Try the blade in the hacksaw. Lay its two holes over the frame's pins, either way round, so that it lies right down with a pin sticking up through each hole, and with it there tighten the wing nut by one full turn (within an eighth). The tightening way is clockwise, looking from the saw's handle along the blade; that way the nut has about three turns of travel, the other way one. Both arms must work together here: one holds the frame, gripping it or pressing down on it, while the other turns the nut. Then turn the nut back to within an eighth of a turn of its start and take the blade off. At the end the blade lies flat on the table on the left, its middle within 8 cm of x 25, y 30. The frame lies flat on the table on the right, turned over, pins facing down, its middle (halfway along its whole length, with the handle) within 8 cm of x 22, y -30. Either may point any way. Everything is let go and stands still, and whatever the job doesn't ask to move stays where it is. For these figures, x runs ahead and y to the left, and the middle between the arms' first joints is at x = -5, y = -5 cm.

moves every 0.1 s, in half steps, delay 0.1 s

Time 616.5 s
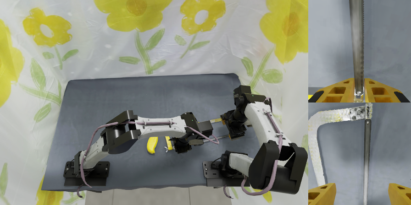C560 R581700328500600498524498403057 L524714312493600499521500402011

L502500500500500498515
L510492503502498494500
L512488505502498494500
L510488505502498494500
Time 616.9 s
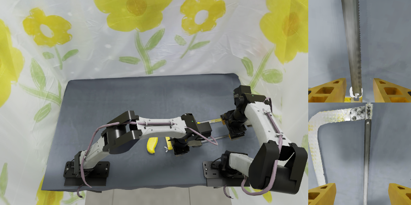C560 R581700328500600498524498403057 L522716311490600497520499402029

L510488505502498494500
L510488505502498494500
R473504514498502506500 L508474504
R445508527497502514500 L506458504
R443508527497504514500 L508454504
R436502536499508518500 L492452502503496488500
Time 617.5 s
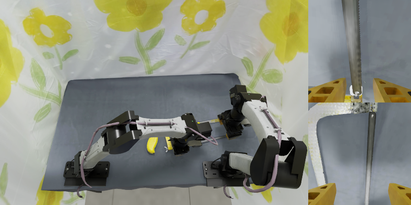C560 R577702329497600495525496403057 L522715311490599497520499402029

R429498546501510520500 L472452500505496482500
R436496544503508518500 L466454498505496484500
R430496542501510520500 L456460499505494484500
R423496547501510522500 L446474497505492484500
